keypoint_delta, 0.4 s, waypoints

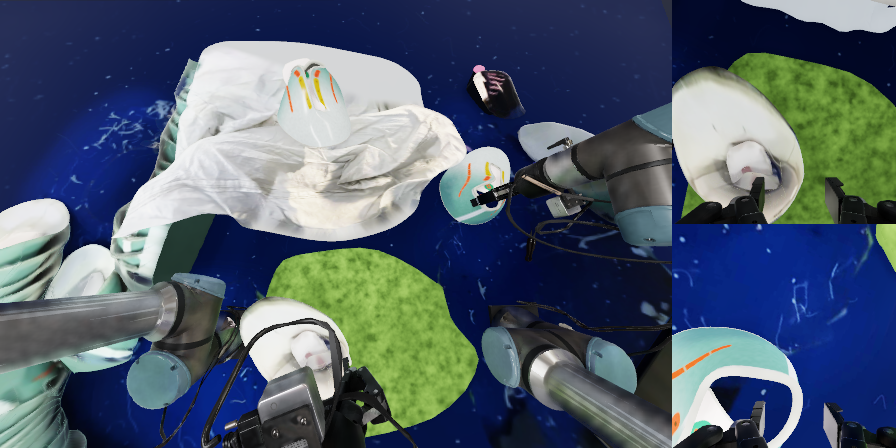R 430 526 158, -14 99 -4, -94 -15 -31, 52. L -8 321 -181, 0 100 0, 94 0 34, 54. Camera 663, 1 99 16, 100 -1 0

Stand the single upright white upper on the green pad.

R496523497495500498504501501 L500500500504500501496500498
